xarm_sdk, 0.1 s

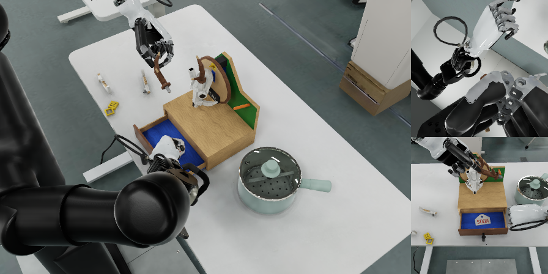R 322 -137 134, 0 0 -100, -3 100 0, 32, tips -67 132 180, -67 178 195, -65 125 143, -84 131 130, -103 137 119. L 376 6 362, -31 -89 -35, 82 -6 -57, 12, tips 38 119 194, 42 165 208, 45 124 154, 66 127 145, 87 134 139. Camera 105 -620 998, 32 50 -81, 84 -55 0
right.set_servo_cartesian([321.7, -136.8, 134.0, -180.0, -0.2, -178.2])
right.set_gripper_position(303)
right.move_thumb(-67.2, 131.5, 180.0)
right.move_index(-66.7, 177.7, 195.4)
right.move_middle(-65.4, 125.1, 142.7)
right.move_ring(-83.7, 130.9, 130.4)
right.move_little(-102.5, 137.2, 119.4)
left.set_servo_cartesian([376.5, 6.1, 362.4, -121.2, 48.0, 136.5])
left.set_gripper_position(105)
left.move_thumb(38.3, 118.6, 194.0)
left.move_index(41.7, 165.1, 208.2)
left.move_middle(45.4, 124.1, 154.4)
left.move_ring(66.1, 127.1, 145.3)
left.move_little(86.7, 133.9, 139.1)

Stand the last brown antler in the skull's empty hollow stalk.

right.set_servo_cartesian([323.0, -133.7, 136.3, -180.1, 0.2, -177.8])
right.set_gripper_position(365)
right.move_thumb(-67.2, 131.6, 179.9)
right.move_index(-66.7, 177.5, 195.4)
left.set_servo_cartesian([388.5, 20.7, 377.1, -139.2, 45.2, 113.3])
left.set_gripper_position(0)
left.move_thumb(38.3, 118.4, 194.0)
left.move_index(41.7, 165.2, 208.2)
